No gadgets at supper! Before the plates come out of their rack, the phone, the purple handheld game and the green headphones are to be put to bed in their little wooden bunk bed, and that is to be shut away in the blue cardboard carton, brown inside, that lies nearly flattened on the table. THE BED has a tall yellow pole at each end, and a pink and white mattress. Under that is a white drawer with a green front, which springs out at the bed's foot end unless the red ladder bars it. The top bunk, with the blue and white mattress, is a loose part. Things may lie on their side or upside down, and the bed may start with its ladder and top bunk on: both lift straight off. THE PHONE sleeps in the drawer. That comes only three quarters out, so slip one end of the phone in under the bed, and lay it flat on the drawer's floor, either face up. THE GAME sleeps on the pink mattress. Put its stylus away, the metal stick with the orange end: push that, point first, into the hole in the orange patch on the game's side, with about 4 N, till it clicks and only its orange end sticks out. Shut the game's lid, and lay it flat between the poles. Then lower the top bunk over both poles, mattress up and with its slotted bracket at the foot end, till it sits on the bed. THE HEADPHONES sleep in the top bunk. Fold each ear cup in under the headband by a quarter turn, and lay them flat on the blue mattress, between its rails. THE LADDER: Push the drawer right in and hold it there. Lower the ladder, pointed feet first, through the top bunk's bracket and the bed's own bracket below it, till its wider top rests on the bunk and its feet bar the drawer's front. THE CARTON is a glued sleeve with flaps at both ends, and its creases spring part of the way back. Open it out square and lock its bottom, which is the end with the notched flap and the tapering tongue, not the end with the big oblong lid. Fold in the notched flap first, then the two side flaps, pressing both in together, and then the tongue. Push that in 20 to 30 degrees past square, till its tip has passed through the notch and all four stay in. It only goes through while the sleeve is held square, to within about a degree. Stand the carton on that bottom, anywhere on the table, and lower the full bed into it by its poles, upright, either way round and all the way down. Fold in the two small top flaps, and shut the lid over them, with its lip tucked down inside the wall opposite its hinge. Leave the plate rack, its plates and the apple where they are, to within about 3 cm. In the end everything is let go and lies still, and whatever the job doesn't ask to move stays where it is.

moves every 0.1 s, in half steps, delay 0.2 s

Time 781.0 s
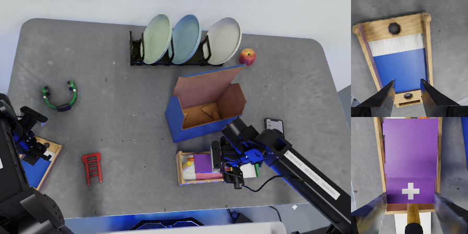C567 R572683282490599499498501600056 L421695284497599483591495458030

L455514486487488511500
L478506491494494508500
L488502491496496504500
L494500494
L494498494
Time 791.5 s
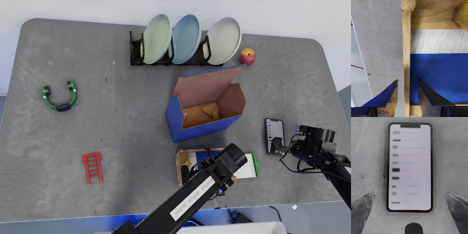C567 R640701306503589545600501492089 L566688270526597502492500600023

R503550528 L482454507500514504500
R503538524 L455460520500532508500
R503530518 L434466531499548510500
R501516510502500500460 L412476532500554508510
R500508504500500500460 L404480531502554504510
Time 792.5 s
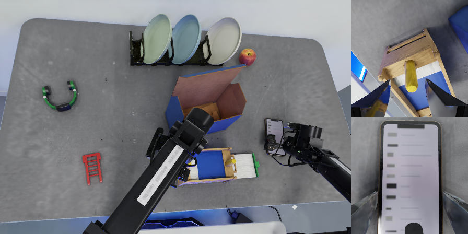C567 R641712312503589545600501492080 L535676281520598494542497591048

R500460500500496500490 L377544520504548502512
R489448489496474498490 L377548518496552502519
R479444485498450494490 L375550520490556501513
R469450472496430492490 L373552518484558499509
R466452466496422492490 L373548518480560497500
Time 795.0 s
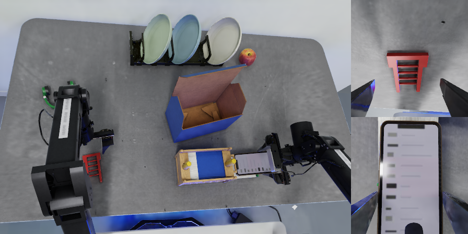C567 R616701287469595498491499600080 L467701288509592461597500522079

R498498496
hold
hold
hold
hold
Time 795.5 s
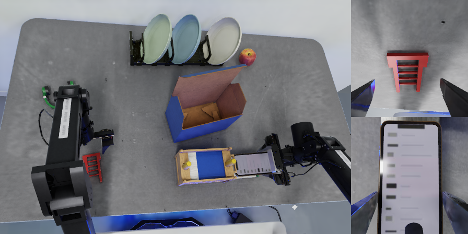C567 R615701286467594497490499600080 L467701288509592461597500522079

R482508499
R464516496
R448516497
R444512501500502502490
R444510501500504504490
R444510499500504506490
R452508500
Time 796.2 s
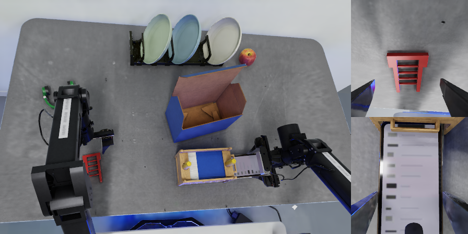C567 R605703285466594497489500599080 L467701288509592461597500522079

R460506502500502504490
R480516505499502514490
R492524506499502524490
R500518506501502516514
R498506506504500506511
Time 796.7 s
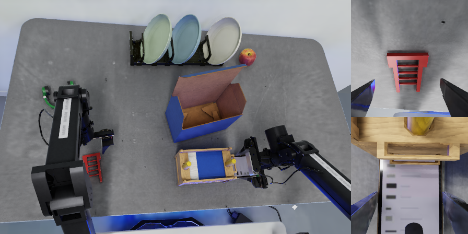C567 R598706284457590495491501600080 L467701288509592461597500522079

R498502506502498500509
R502504504
R502504502
R504506500
R504504500
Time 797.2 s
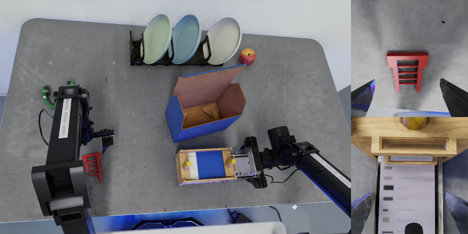C567 R597707285454589496490500600089 L467701288509592461597500522079

R502504500
R502504500
R502502502
hold
hold
hold
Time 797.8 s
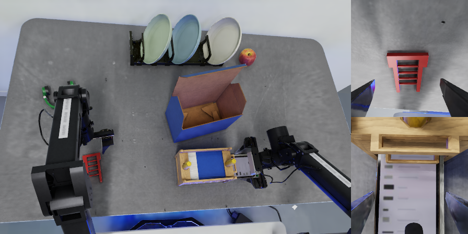C567 R597707285455589495490500600089 L467701288509592461597500522079

L500522504492500498500
R500500504 L500546508484500497500
R500500506 L500552504482500495500
R500500506 L502540498486498497500
R512474507 L502518498492498498460
R524450507 L502504498498500500460
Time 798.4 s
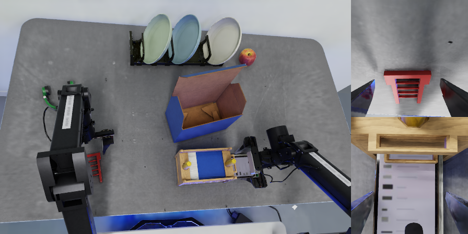C567 R597707286455589495490501600089 L467711289511587452597500522072

R538444504500498506500 L500498498500500500460
R542452496497494510500 L498500498500500500460
R560470497494490530481 L498498500500500500460
R574480504494488548481 L500498500500500500460
R580506498485494555460 L500480500506500502490
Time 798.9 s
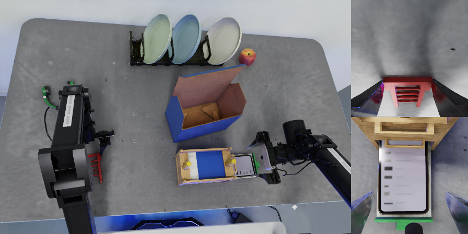C567 R610697289446584494489500599076 L467711289512587452597500523057

R571518492481496559460 L500460500514500505490
R543530486487498559460 L522442505524508497490
R521534485497500560460 L542438510528514491490
R497526486506504544474 L576426510537526480490
R487520487509508526493 L596416509543534472490
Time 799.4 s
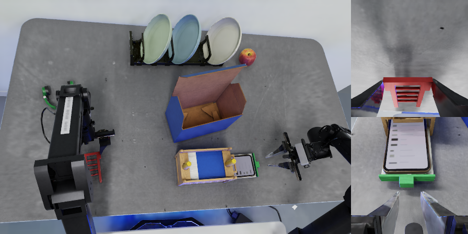C567 R623704288418555487488505599007 L470701289510592463598496518057

R486506493505506512500 L610412506546540466490
R494500498502502506500 L614416502544542464490
R496496498 L618418500540542466490
R496494498 L622418500538542466490
R496494496496502504500 L624420502538540466490
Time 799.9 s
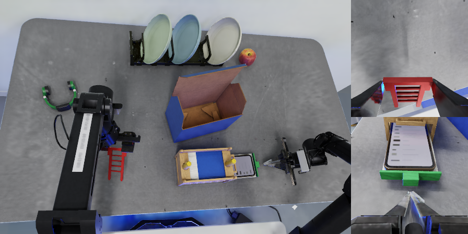C567 R622708287412547492490498599000 L495680289526596489595472483057

R496496496496502504500 L626420506538538466490
R496496496 L628420511538536468490
R498496498 L630420513540534470490
L630418513542532468490
L630416511542532468490
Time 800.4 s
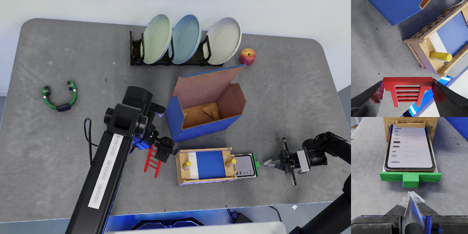C567 R622707287411546492491499600000 L524662288547588504575462446057

L630416509544532466490
L632418505544532466490
L632428501546532466490
L632436499546534464490
L622462496544534468490
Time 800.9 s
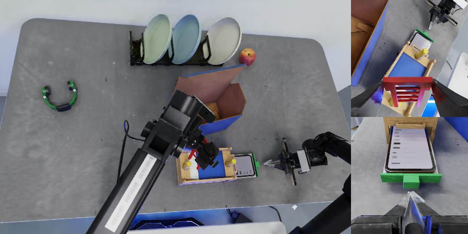C567 R622707287411546492491500600000 L557645288571569515545472415057

L612480494541534472490
L601514491539534478490
L595534487539536482490
L575546488533530486490
L557548489527526487490
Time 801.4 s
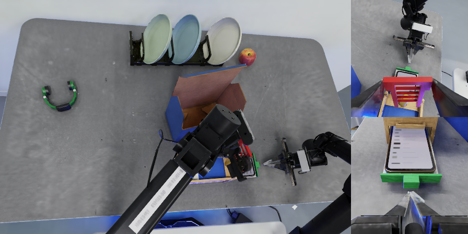C567 R622707287411546492491500600000 L578649285582556511520490402057

L530548498519514489490
L514550501512508491490
L508536502508504492490
L508520504507502490490
L508502506507502490490
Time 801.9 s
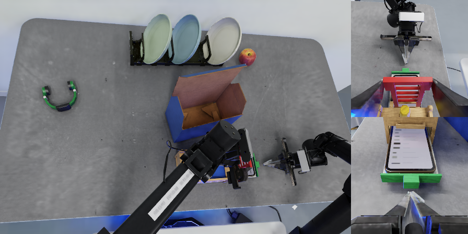C567 R622707287411546492491500600000 L584665283585553507509499400057

L508490504504502492490
L508484504504502492490
L508486502502502494490
L508486502502502494490
L506486502502502494490
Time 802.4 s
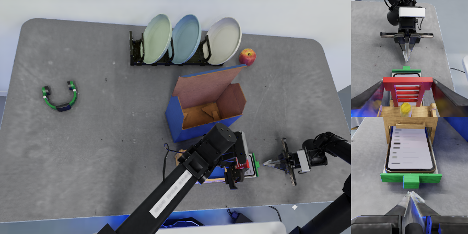C567 R622707287411546492491500600000 L584667283585552508509500400057

L506490502
L504494502
L502496502
hold
hold
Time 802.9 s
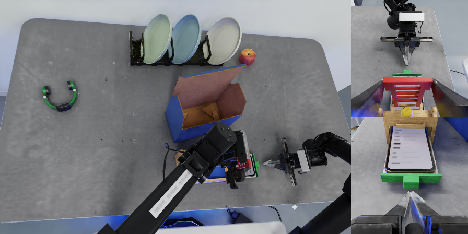C567 R622707287411546492491500600000 L585665283586550508508501400057

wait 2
L500506502
L498512504500500498490
L498520502
L500524500
L500524498
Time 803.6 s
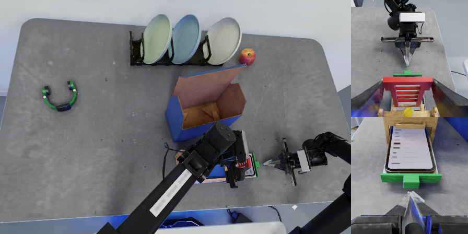C567 R622707287411546492491500600000 L585667284587549508508501400057

L500524498
R472500497 L500528498
R444500495 L500536500
R416500498 L498546500
R406502499 L498540500
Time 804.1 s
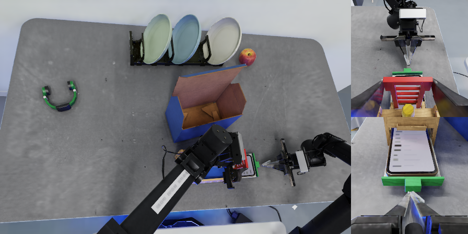C567 R617707286411545491490501600000 L585673284587548507508501400057

R402502499 L500532502
R404502501 L500532502
R422502502 L498520502
R440502505 L498508502
R458502506
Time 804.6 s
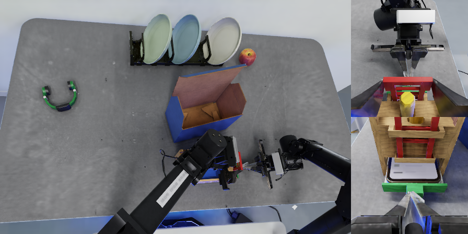C567 R593707283411545491490501600000 L585680284587548507508500400057

R466500508
R480500509 L498516500
R490500507 L498530500
R496500506 L500536500
R496500506506498502500 L500536502
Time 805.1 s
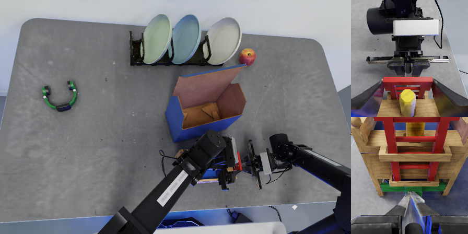C567 R588707283411546491491502600000 L585683283587548507508501400057

R498500506506498502500 L500522502500498500514
R498500506506498500500 L500508502500498500510
R498500504 L500500502500498500507
R498500504
hold
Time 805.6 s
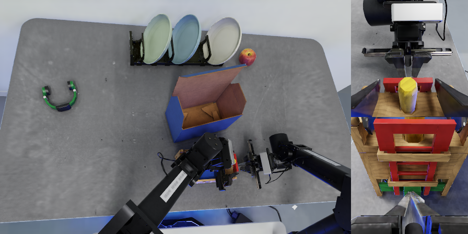C567 R588707284411546492491501600000 L585687284587548508508501400066

hold
hold
hold
hold
hold
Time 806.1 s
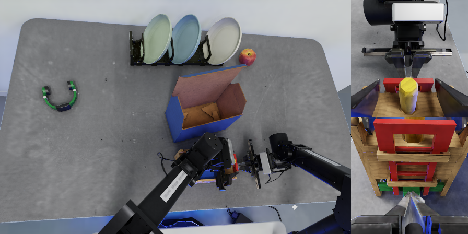C567 R588707284411546492491500600000 L584687284587549508509501400066

R524500501 L500474498
R548500502 L500446498
R556490493496504500500 L486434497502500502500
R547480480496506500500 L470442494500500506500
R530446463498512498500 L430454492499496514500
R521420451498520496500 L396456489499494518500
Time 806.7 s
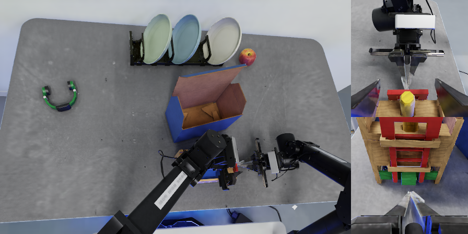C567 R596705285411545495493498600000 L582676283587549509510501400066

R495400446494524496500 L370468493499494524500
R475398447490526497500 L356482499499494528500
R442404455488520499500 L351500512496496530493
R420414466486518503500 L355506525496496530493
R397432485486514505500 L358518537495498528492
